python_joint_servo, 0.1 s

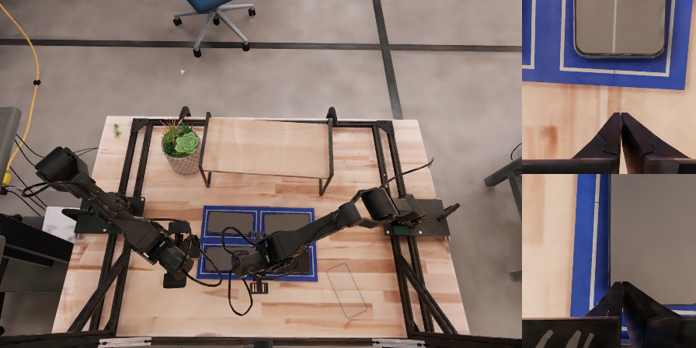R joints 20 133 102 -39 6 17, -160 36 29, -1 35 -94, 100 4 0, 0. L joints -37 84 44 -37 -9 -38, -140 227 44, 1 -26 -97, -100 -4 0, 0. Camera -308 11 1028, 42 -1 -91, 0 -100 1
right.servo_j([0.351, 2.316, 1.774, -0.687, 0.113, 0.294])
right.gripper.move(0.000)
left.servo_j([-0.643, 1.473, 0.765, -0.649, -0.158, -0.663])
left.gripper.move(0.000)

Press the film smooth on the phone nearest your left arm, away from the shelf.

right.servo_j([0.347, 2.336, 1.765, -0.689, 0.106, 0.301])
